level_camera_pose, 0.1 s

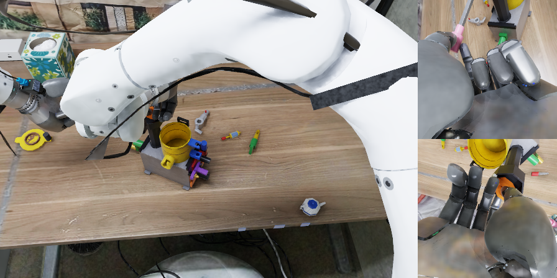R -135 626 491, -41 87 29, 47 -7 88, 3, tips -77 157 227, -76 170 225, -92 134 186, -105 129 163, -107 127 139. L -268 637 546, 95 17 27, -12 98 -18, 8, tips -66 152 215, -67 174 217, -36 153 135, -15 153 131, 1 157 123. Camera 876, 0 84 55, 100 0 0
R466656373459587529547493588003t500500500i500500500m500500500r500500500l500500500 L433659386595517527488598482008t500500500i500500500m500500500r500500500l500500500

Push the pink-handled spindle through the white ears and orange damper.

R466656373459586529547492588000 L435660385595517526487598482000t500499500
